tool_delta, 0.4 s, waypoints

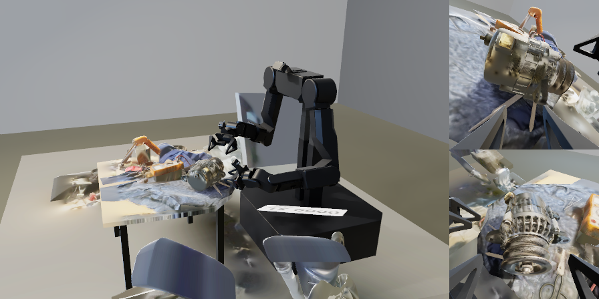R -32 676 1840, -46 46 -76, -86 1 52, 99. L 17 742 1671, -78 22 58, 45 -45 77, 42. Camera 827, 0 34 94, 100 0 0

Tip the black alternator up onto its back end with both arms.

R477498496500512500501 L491523506502501520501
